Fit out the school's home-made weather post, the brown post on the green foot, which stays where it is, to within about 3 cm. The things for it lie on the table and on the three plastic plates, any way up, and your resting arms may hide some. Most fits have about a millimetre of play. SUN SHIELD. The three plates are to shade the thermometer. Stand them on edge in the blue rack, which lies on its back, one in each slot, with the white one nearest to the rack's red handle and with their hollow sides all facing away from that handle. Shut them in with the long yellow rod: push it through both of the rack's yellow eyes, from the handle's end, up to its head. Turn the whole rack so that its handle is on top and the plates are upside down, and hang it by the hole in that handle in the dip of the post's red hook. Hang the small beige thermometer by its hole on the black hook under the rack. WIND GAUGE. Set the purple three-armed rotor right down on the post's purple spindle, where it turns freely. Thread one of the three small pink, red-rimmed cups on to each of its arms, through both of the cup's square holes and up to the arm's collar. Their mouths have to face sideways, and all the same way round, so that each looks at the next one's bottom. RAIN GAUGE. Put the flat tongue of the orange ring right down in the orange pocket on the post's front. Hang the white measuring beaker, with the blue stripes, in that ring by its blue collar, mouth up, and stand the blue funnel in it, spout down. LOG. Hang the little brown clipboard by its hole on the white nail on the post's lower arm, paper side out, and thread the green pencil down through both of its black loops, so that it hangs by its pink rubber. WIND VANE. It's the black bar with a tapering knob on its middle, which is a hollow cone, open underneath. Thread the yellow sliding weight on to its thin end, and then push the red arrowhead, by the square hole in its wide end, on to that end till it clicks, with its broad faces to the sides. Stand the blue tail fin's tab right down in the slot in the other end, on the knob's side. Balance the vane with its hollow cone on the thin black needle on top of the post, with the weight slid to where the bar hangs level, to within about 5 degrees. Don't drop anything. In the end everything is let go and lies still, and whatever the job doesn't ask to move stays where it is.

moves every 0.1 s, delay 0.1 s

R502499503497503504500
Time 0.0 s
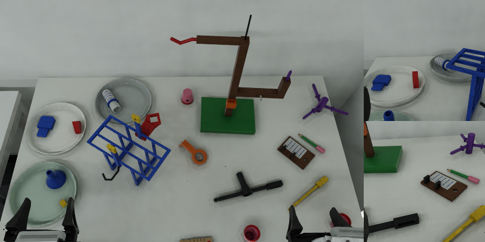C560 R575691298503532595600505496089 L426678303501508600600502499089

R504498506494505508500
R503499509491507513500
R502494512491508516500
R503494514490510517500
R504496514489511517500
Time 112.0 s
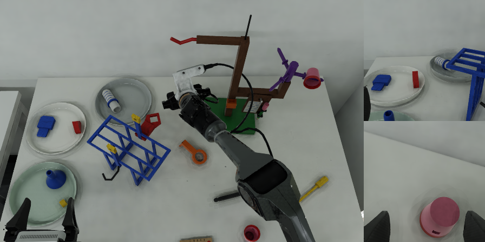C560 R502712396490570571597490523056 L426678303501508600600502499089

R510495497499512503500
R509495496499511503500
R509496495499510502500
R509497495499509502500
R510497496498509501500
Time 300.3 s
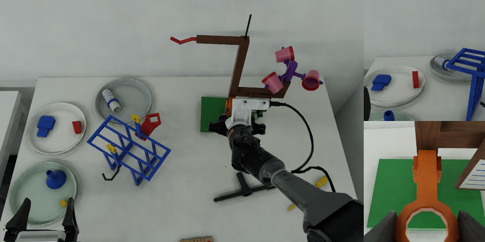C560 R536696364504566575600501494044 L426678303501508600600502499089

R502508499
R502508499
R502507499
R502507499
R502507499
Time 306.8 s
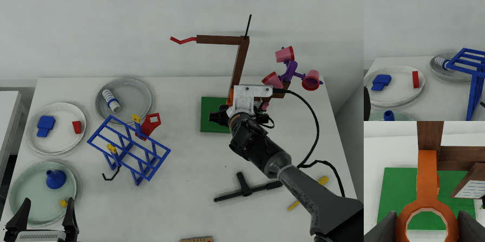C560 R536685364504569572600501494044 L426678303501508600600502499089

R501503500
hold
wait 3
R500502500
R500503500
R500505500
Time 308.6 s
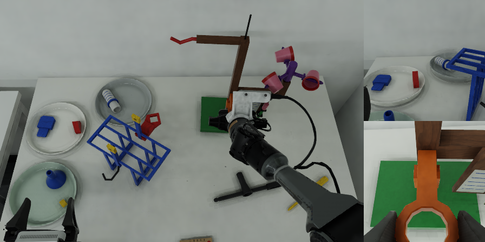C560 R536692364504569572600501494044 L426678303501508600600502499089

R497507498
R497508498499499500490
R497508498
R497507498
R497507499
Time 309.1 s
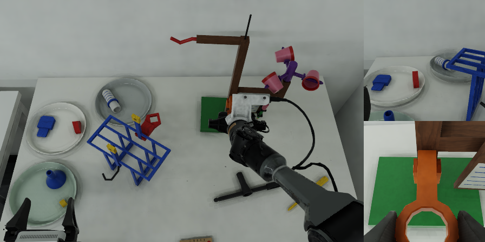C560 R536694364504569572600501494044 L426678303501508600600502499089

R497509499
R498508499
R498505499
R499502499
R499502499
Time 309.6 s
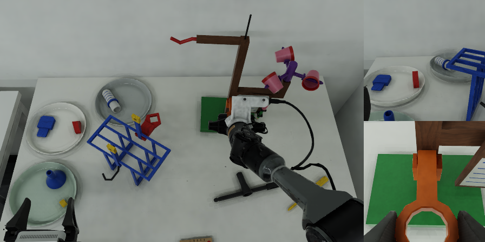C560 R536697364504569572600501494044 L426678303501508600600502499089

R499502499
R499502499
R499502499
R499502499
R499502499
R499502499
R499502499
R499502499
R499501499
R499501499
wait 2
R500501499500501500514
R500501499500501500512
R501501500500501500508
R502496501
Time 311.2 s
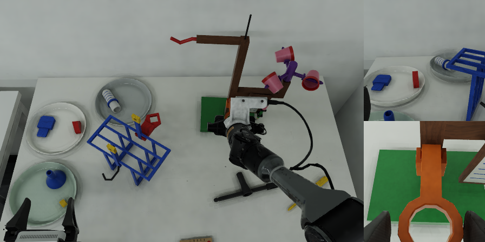C560 R535698364503570571600501495054 L426678303501508600600502499089

R503495502
R503495502
R503486494
R502477486
R501475481
R501478479
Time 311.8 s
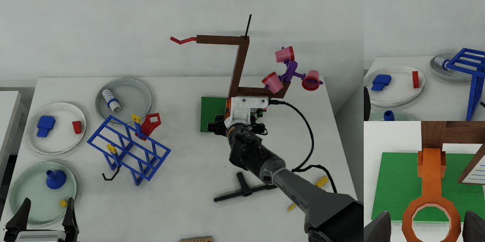C560 R535694362503569572600501495054 L426678303501508600600502499089

R501488482
R502494486
R502498491
R501500494
R501500497
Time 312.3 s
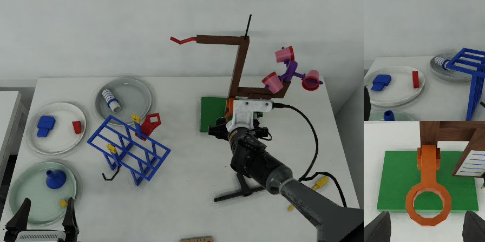C560 R535689357503569572600501494054 L426678303501508600600502499089

R500501497
R501501498
R501501498
hold
hold
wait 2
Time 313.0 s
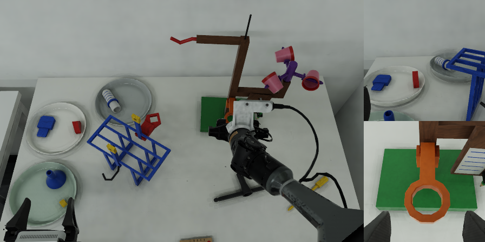C560 R535689356504569572600501494054 L426678303501508600600502499089

hold
R506497493499499502500 L500500505494499498500
R513494486499498504500 L499501509488499496500
R519491478499497505505 L500500516482498494500
R520490474499496506505 L501500520480498492500
R520491471500495505510 L503501523479498491495
R521492469500495505508 L504502525478498491495
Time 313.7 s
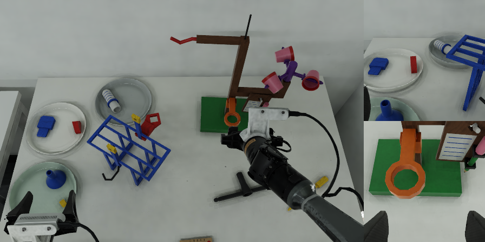C560 R542686347500571570600504496060 L426678308501526597600498500088

R513495480500496504505 L504502518484499493500
R512495480502496505509 L502502520485497492494
R514495478503496505508 L500504524483495491494
R510496483503496504500 L499503520486496493500
R511495482505497504509 L500503523486495491493
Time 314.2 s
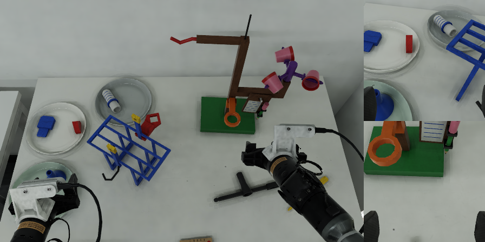C560 R551683334495571571600507500073 L427679317501548588599489505079

R512494480507497505509 L501504527484494490494
R509495485506497504505 L502503522487495492500
R510495484507497504507 L502503525487494490493
R512493482508498504507 L502505530485493489493
R508495488507498504500 L501502524488495492500
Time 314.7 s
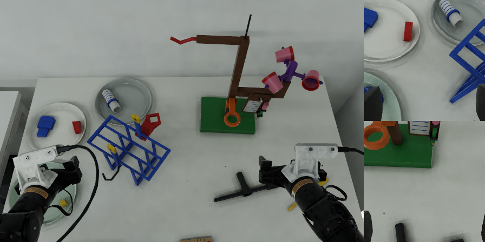C560 R559681324493566575600509502085 L428681327501564577597481515069

R507494489508499503500 L502503526488493490493
R509493488510499502500 L503504530487492489493
R507493492509500502500 L503503525489493490500
R506495494508500501500 L504503527490493490492
R506496494507500501500 L505504529489493489492
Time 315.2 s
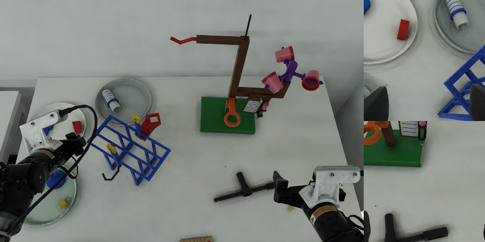C560 R565679314493558581600508503087 L429683341503575566593474526059

R507498493506500500500 L506504531489493489495
R506498494506500500500 L508505531490493488500
R505497495507501501500 L509505531490493488500
R505496497508501501500 L510504531491492487500
R505495498508501500500 L511504531491492486500
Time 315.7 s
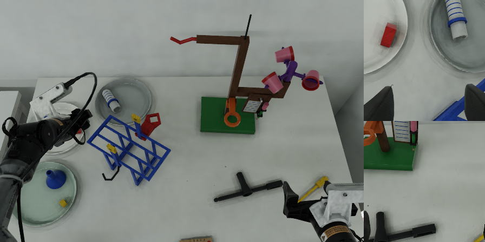C560 R570678308496551586600505502087 L432688357507583555586467539052

R505494499507501499500 L512504530491491486500
R503494500507501500500 L512503526492492486500
R502494501506501499500 L516504523492495489500
R502495501506501499500 L521505521492499491500
R502495502506501498500 L523503518492501493500
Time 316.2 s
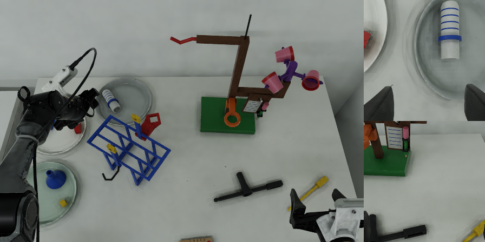C560 R573677303499543590600503500087 L436697373513588547576461552052

R501495503506501499500 L522504515492504495500
R499494503505500499500 L521503512493505497500
R497494504505499499500 L517499508495505498500
R497494505504500499500 L516494504496505499500
R497495506503500500500 L514489501497505500500
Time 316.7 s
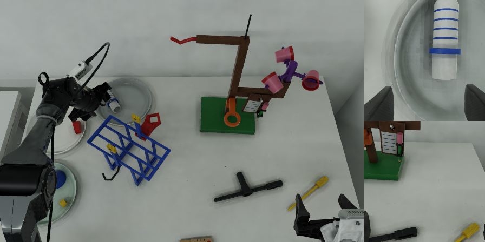C560 R575676300502538592600498499087 L441709383517591537577464553052

R497494507503500500500 L513485499498504500500
R496494507503500501500 L511483497498504500500
R497494508503500501500 L509480495499503500500
R496494509503500502500 L508478495499503500500
R496494510503500503500 L507476495
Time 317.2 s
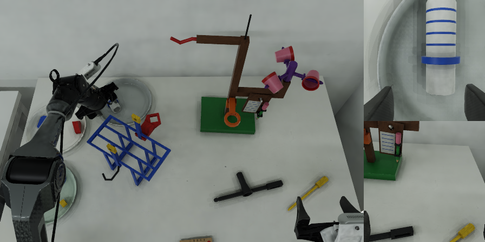C560 R575677299503537593600495499087 L444715387517592534579467551052

R496493510503500503500 L507475496
R497492511503501503500 L507476496500503499500
R498492510503501503500 L507475494
R499492508503501502500 L506472492
R499493505 L506470491
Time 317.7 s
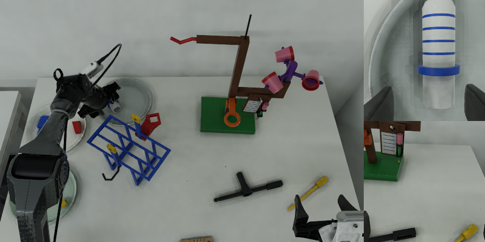C560 R575677301502536593600497499087 L444717389517593533580467551052

R500494503 L506468490
R500496502 L506468490
R500497501 L506469490
R500498500 L505471491
L504475495
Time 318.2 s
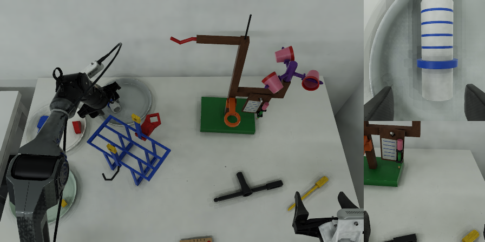C560 R575675302502535594600497498087 L445715387517593532580468550052

L503485497
L502495498
hold
hold
hold
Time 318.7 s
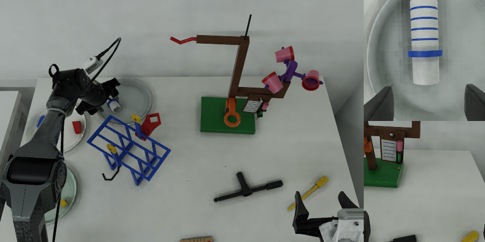C560 R575675302503534594600497498087 L446709387518593534581467549052

L503508504500499499500
L505516508500498497500
L506522511500498498494
L504524511500498499494
L503521510
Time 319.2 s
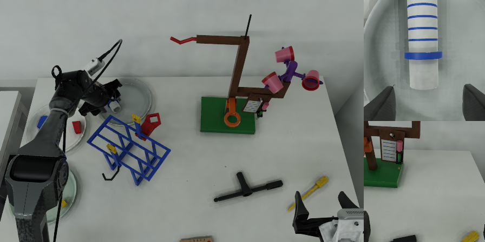C560 R575675302503534594600497498087 L447713388519593533580466549048

L502516509
L501512508
L501510508
L501510507500499500500
L501510507
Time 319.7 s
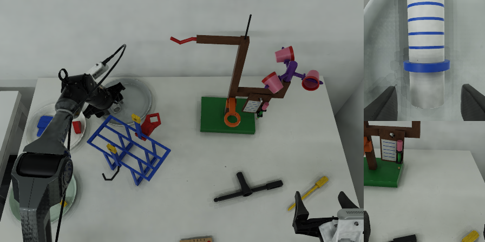C560 R575675302503534594600497498087 L448719389519593532580466550047

L501509505
L500507502
L499505501499500500500
L499504501
L499503501
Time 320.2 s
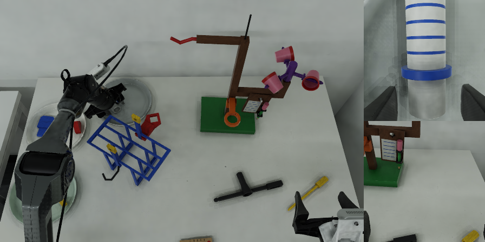C560 R575675302503534594600497498087 L449721390519593532580467550047

L499503500
L499503501
L499503501
L499502500
hold
hold
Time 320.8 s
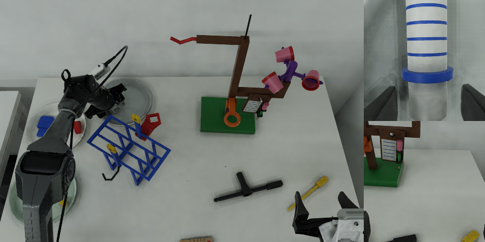C560 R575675302503534594600497498087 L449722390519593531580467550047

hold
L499500500500500501471
L499499500500500501471
L499499500501500501484
L499499500501500501491
L499499500500500501491
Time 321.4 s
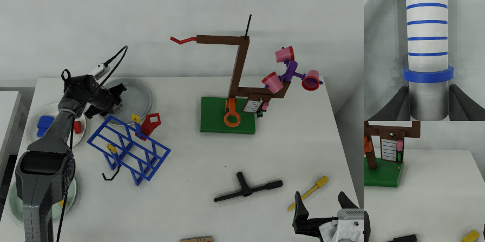C560 R575675302503534594600497498087 L449722390519593531580467550027

L499500500500500501491
L495482499
L491465498501499501490
L498461498502506503490
L506462501505512506490
L509473502505518509490
L510483501504521511490
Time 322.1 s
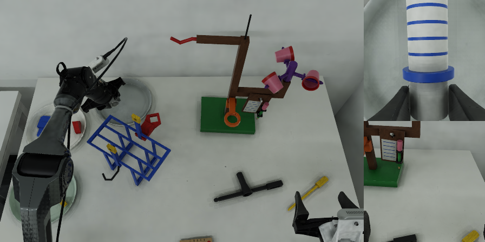C560 R575675302503534594600497498087 L449712390518593532584469545027

L512485500504522511490
L512487501505522512490
L513485501506522513490
L514482501507522513490
L515482501507522514490
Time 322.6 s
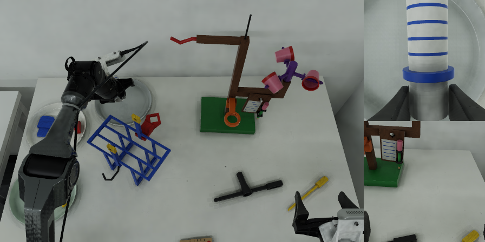C560 R575675302503534594600497498087 L454707390515594532596479516027

L514482501507522514490
L514481501507521514490
L514481500507521514490
L515481500507521515490
L515481500508521515490
